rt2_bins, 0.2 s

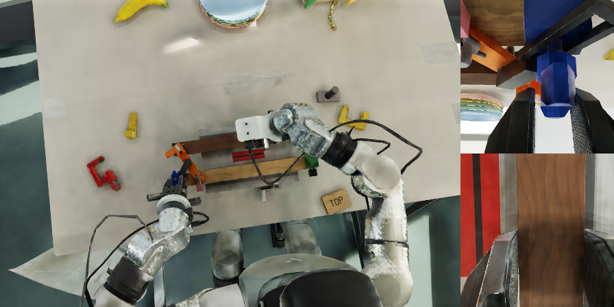R 327 23 83, 0 42 -91, 100 4 2, 30. L 239 218 127, 65 3 -76, -5 100 0, 16. Camera 176 101 833, 16 -2 -99, -10 -99 0

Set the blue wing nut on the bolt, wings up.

0 128 128 128 128 128 128 255 128 127 128 128 128 128 255
